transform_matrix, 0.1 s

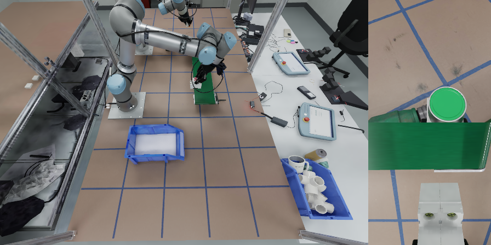R 511 -328 214, -50 0 -87, 0 -100 0, 37. L 471 391 207, 26 48 -84, 89 -46 1, 30. Camera 432 -1055 914, 0 50 -87, 100 -1 -1
right matrix: 0.868 -0.003 -0.496 0.511 -0.002 -1.000 0.002 -0.328 -0.496 0.000 -0.868 0.214; gripper: 0.037
left matrix: 0.378 0.889 0.259 0.471 0.750 -0.458 0.478 0.391 0.543 0.013 -0.840 0.207; gripper: 0.030

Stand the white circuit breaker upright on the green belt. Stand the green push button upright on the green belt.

right matrix: 0.868 0.004 -0.497 0.564 0.004 -1.000 -0.001 -0.306 -0.497 -0.001 -0.868 0.197; gripper: 0.000
left matrix: 0.427 0.814 0.393 0.538 0.607 -0.581 0.543 0.309 0.670 0.007 -0.742 0.186; gripper: 0.000
